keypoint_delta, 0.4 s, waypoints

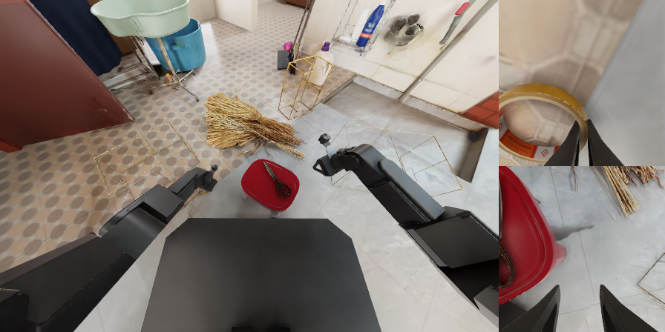R 280 491 282, -20 91 35, 87 1 49, 37. L -226 740 281, 0 100 -1, 92 0 -40, 7. Base. Camera 754, -1 87 50, 100 1 0

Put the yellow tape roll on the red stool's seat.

R500500500496500498503500502 L500499502493501504507500498 B500500500
